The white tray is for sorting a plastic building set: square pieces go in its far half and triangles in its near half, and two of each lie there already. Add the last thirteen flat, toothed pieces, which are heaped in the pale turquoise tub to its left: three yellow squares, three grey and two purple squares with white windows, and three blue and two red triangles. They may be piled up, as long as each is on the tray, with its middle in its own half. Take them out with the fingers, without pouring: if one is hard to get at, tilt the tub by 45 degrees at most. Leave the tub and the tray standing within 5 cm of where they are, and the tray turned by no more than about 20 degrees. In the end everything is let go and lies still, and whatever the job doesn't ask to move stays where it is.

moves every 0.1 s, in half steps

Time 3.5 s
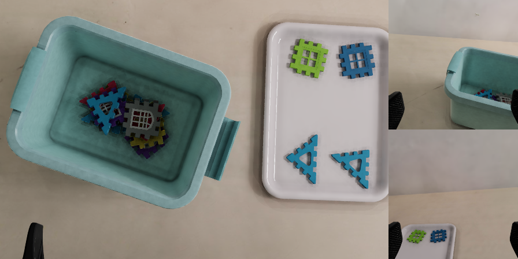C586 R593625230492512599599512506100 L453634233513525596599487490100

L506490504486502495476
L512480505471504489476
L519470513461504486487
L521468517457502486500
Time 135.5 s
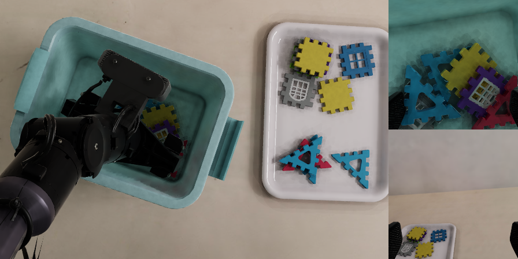C586 R593625230492512599599512506100 L492676258528595512587480454097

L496450496496492508500
L488446501495482514500
L484452499493474520500
L480474499491468524500
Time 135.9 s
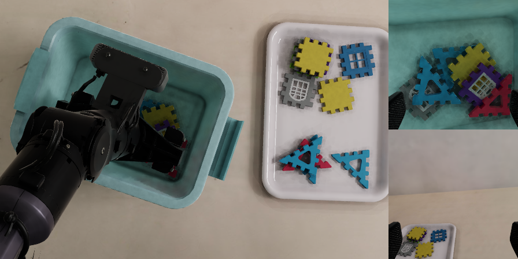C586 R593625230492512599599512506100 L490670259520597511592485465097

L480492497491468524500
L486500499495478518500
L488506497495484514500
L492508498496490510500
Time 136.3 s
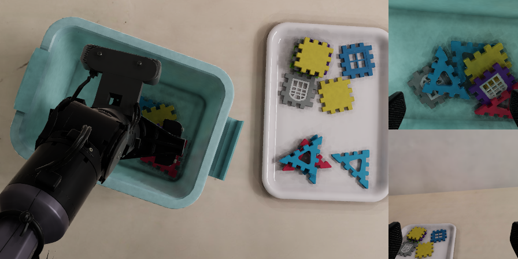C586 R593625230492512599599512506100 L487670259510599510597493478097

L492510498496490510500
L490512498497490512500
L490512498497490512500
L494506498496494508500
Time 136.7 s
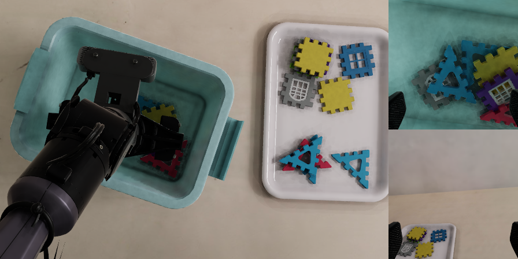C586 R593625230492512599599512506100 L486672259505599509599497485097

L498500498498498506500
hold
L500496500
L500496500
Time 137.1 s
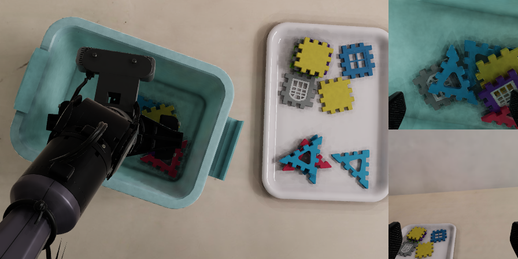C586 R593625230492512599599512506100 L485673259504600509599497486097

L500496498
hold
hold
hold
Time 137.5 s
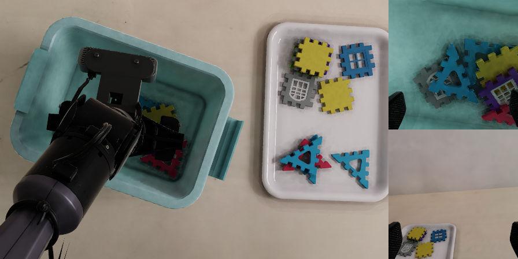C586 R593625230492512599599512506100 L485672259502600508599499485097

hold
hold
L496506504500484500494
L492512506500468500494
L490516508500454498488
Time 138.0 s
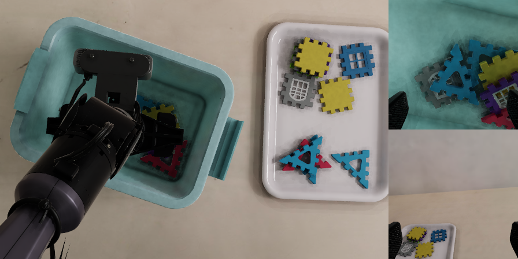C586 R593625230492512599599512506100 L485673259501600508600499495090

L488516509500450498488
L490518508502464498488
L492520508502478498488
L494520510502488498488
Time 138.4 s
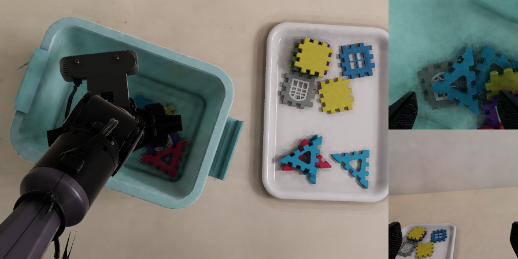C586 R593625230492512599599512506100 L484676259500600508599499513072

L494522506502490500488
L492524504502490500488
L492518504502492500488
L494512504502496498490
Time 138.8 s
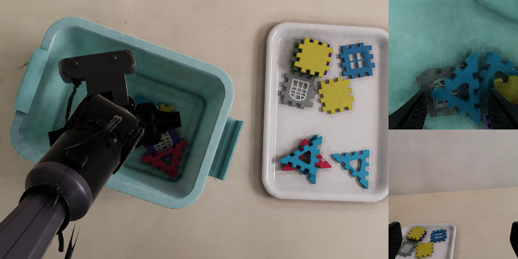C586 R593625230492512599599512506100 L484678260499600508599500516055

L494508502502498498495
L494508502
L494506500
L494506502
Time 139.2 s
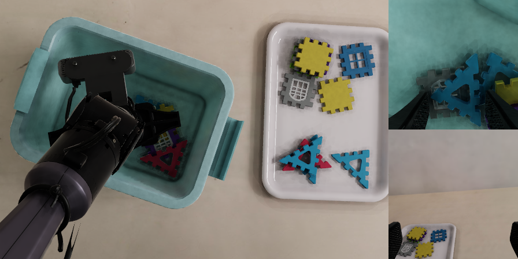C586 R593625230492512599599512506100 L484678260499600508599499517052

L496504500
hold
hold
hold
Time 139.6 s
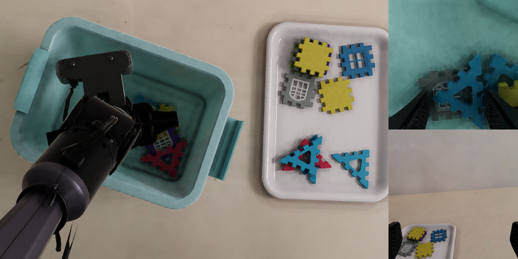C586 R593625230492512599599512506100 L483679260499600509599499517052

hold
L500502500500500500494
L500504500500500500494
L500502500500500500488
L500502500500500500488
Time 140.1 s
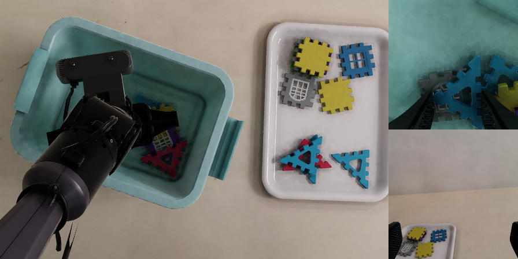C586 R593625230492512599599512506100 L483679260500600509599499517042

L500500500498500500488
L500500500498500500488
L500500500500500500494
L500500500500498500494
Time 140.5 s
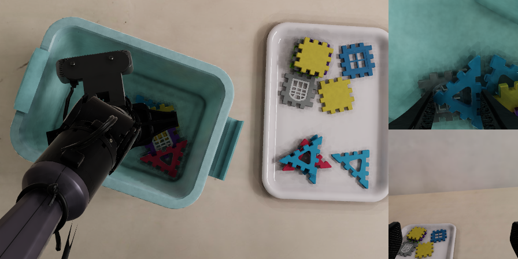C586 R593625230492512599599512506100 L483679260500600509599499516042

L508484498498498500494
L514468497498500500504
L528426497500502498500
L540388492500504496500
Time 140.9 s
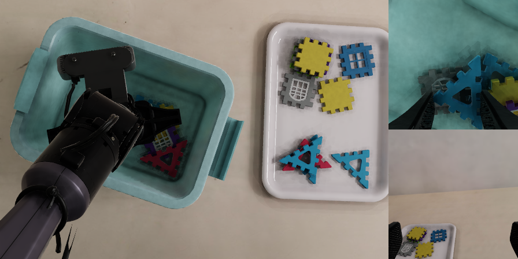C586 R593625230492512599599512506100 L485674261500600508599499516042

L554366490500508492500
L561364485500512492500
L575374477500514492500
L587384470502516492500
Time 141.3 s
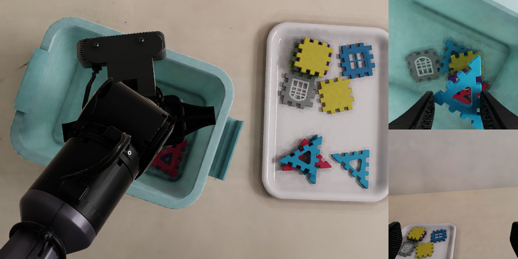C586 R593625230492512599599512506100 L495654260504599509599495510042

L589410468502514492500
L587432468502510492500
L583448468502508494500
L557466475
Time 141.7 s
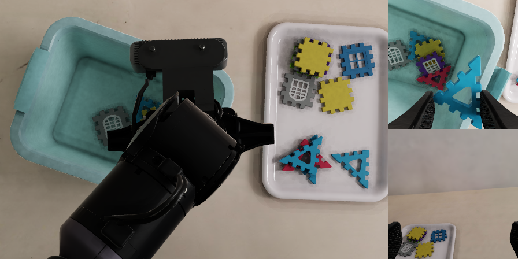C586 R593625230492512599599512506100 L509643256509599511599490504042

L561484475502504500500
L569494475502504500500
L583496472502506500500
L559494481
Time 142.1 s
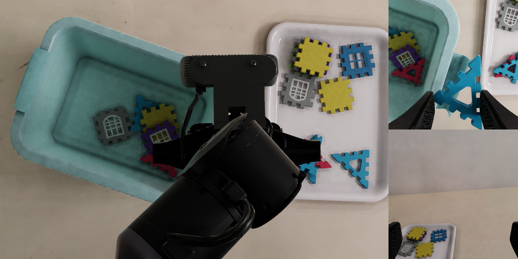C586 R593625230492512599599512506100 L521643253511599511599489501042

L555504484502506504500
L561516483502506504500
L573524479504506506500
L553516482502504504500
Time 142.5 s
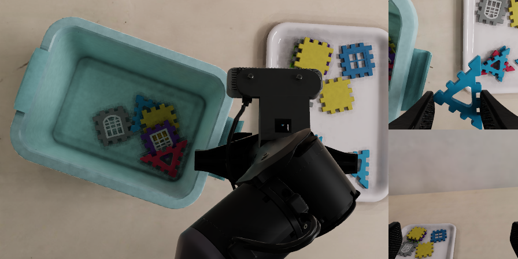C586 R593625230492512599599512506100 L531646250509599511600491498042

L549524486502504504500
L552534490502506506500
L561546487502508506500
L546532488502506504500
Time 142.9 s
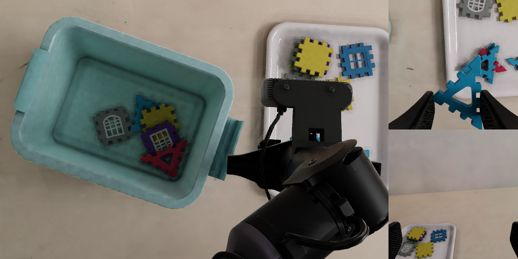C586 R593625230492512599599512506100 L539654248506599510600494495042

L540538490500506504500
L540546496500506504500
L544556496500506506500
L534544496500506504500
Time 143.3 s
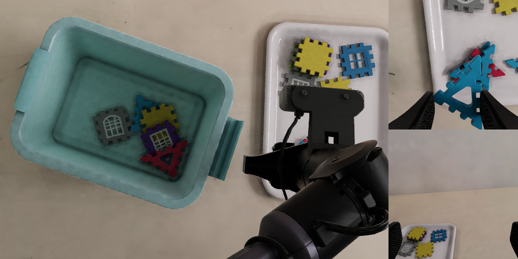C586 R593625230492512599599512506100 L544663247503600507600498492042

L530536499
L526528501
L526526501
L524524501504502498500
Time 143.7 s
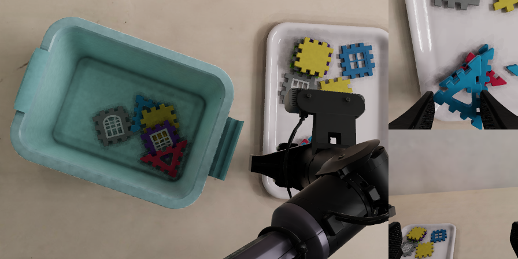C586 R593625230492512599599512506100 L546670247501600506600499491042

L522518501
L520512501504502498500
L520506501
L518506499
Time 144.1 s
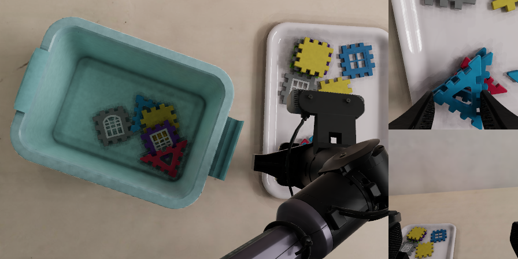C586 R593625230492512599599512506100 L548674247501600506600500491042

L518506499504504498500
L518506499
L516502501
L514496501
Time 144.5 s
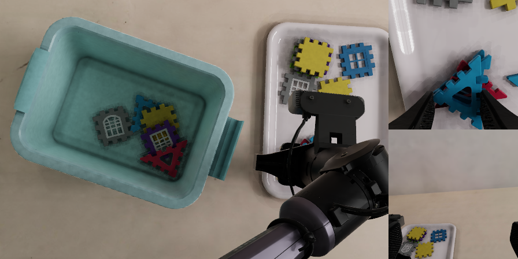C586 R593625230492512599599512506100 L549676247501600506600500491042

L512492499
L512490499
L512490499
L510490500
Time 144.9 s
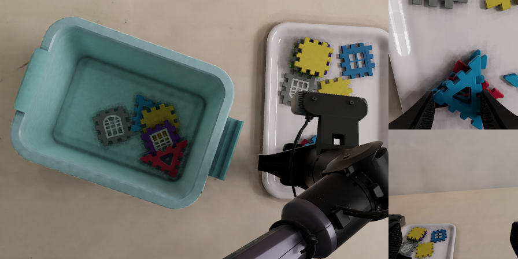C586 R593625230492512599599512506100 L550676247501600507599499490042

L506492502
L502494502
L500496502
L500496500
L500496500
hold
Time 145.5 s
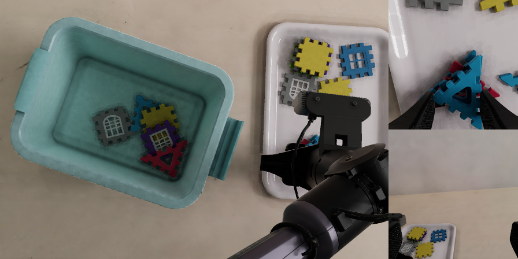C586 R593625230492512599599512506100 L550675247502600508599499489042

hold
hold
hold
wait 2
L498502500498498502535
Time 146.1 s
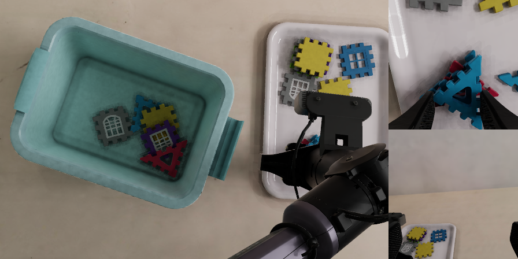C586 R593625230492512599599512506100 L550675247502600508599499489047

L498500500498500500535
L500500500500500500524
L500502500500500500505
hold
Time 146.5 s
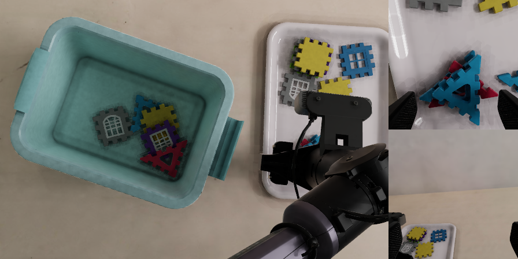C586 R593625230492512599599512506100 L550675247502600508599499489075

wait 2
L484460497500502500500
L470418495502506500500
L454386496506512498500
L444376498508518496500
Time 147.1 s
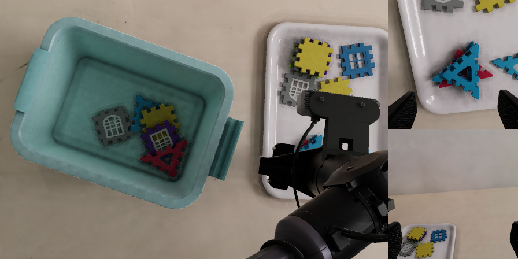C586 R593625230492512599599512506100 L548662246506599510599496485075

L426386505508522498500
L413398514508524498500
L405426520504522500500
L407446520502522502500
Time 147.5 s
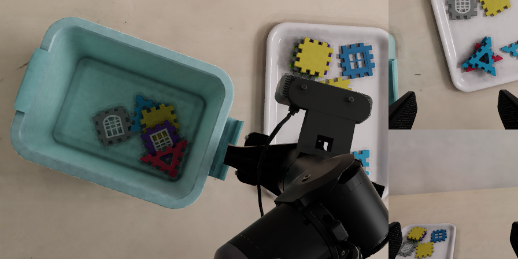C586 R593625230492512599599512506100 L535645249510598514596494473075

L413462518500520502500
L415478516496518502500
L415488516494518502500
L415494516494516502500
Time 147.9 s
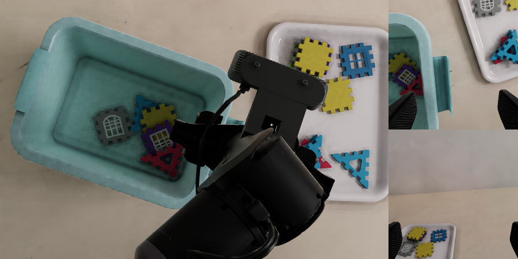C586 R593625230492512599599512506100 L521641252511599513593494464075

L413504518494516502500
L415514518494516502500
L417520518494516502500
L425530519496518502500
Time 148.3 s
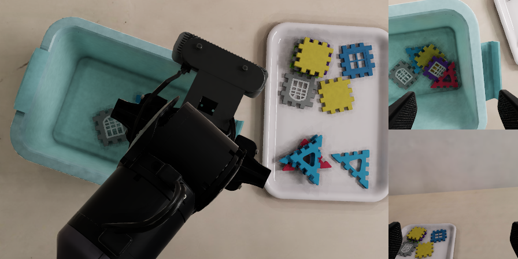C586 R593625230492512599599512506100 L506643255509599508590496456075

L429538521496518502500
L433544521498518502500
L441554519498516502500
L447562516500516502500
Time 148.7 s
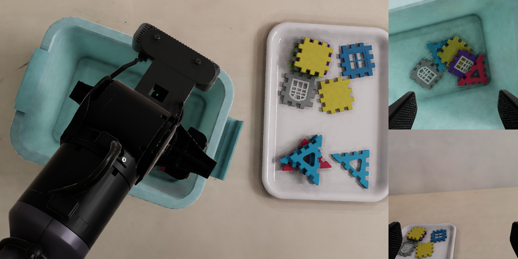C586 R593625230492512599599512506100 L494650258507600505585497448075

L459554514500512502500
L466560511500512502500
L470566509500512502500
L474568507500510502500
